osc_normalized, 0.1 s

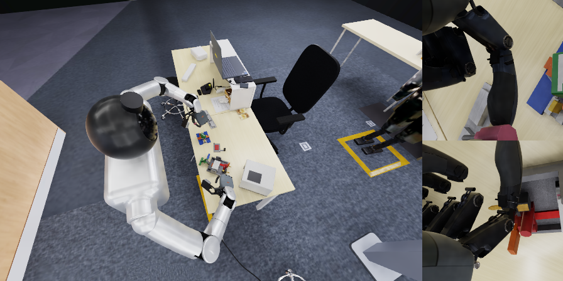R 322 -159 71, -31 13 -94, 40 92 0, 38, tips 22 90 51, 6 152 133, -22 87 78, -43 102 82, -63 120 75. L 331 310 142, -22 43 -88, -45 75 48, 10, tips 21 -61 64, 13 -124 130, -18 -101 59, -38 -117 63, -56 -130 67. Camera 177 -462 1081, 19 52 -83, 94 -34 0

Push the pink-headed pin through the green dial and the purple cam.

[0.000, 0.000, 0.000, 0.000, 0.000, 0.000, 0.22, 0.000, 0.000, 0.000, 0.000, 0.000, 0.000, 0.000, 0.000, 0.000, 0.000, 0.000, 0.000, 0.000, 0.000, 0.000, -0.004, -0.018, -0.023, -0.016, -0.023, 0.001, 1.00, 0.000, 0.000, 0.000, 0.000, 0.000, 0.000, 0.000, 0.000, 0.000, 0.000, 0.000, 0.000, 0.000, 0.000, 0.000]
